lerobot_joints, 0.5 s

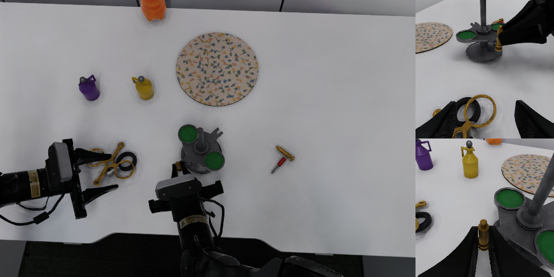R joints 71 124 -51 66 -52 -26, 294 38 78, 86 27 -43, 31 -95 3, 9. L joints 18 117 -33 92 -66 -8, 284 188 68, 29 -86 -42, -95 -31 -2, 60. Camera 104 -28 872, 31 1 -95, 4 -100 0
{"right_j1.pos": 70.5, "right_j2.pos": 123.6, "right_j3.pos": -51.5, "right_j4.pos": 66.1, "right_j5.pos": -52.0, "right_j6.pos": -26.4, "right_grip.pos": 9, "left_j1.pos": 17.7, "left_j2.pos": 117.4, "left_j3.pos": -32.8, "left_j4.pos": 92.5, "left_j5.pos": -66.0, "left_j6.pos": -7.6, "left_grip.pos": 60}

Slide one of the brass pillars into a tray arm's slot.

{"right_j1.pos": 70.0, "right_j2.pos": 123.2, "right_j3.pos": -51.3, "right_j4.pos": 66.2, "right_j5.pos": -51.6, "right_j6.pos": -25.4, "right_grip.pos": 0, "left_j1.pos": 17.7, "left_j2.pos": 117.4, "left_j3.pos": -32.8, "left_j4.pos": 92.5, "left_j5.pos": -66.0, "left_j6.pos": -7.6, "left_grip.pos": 61}
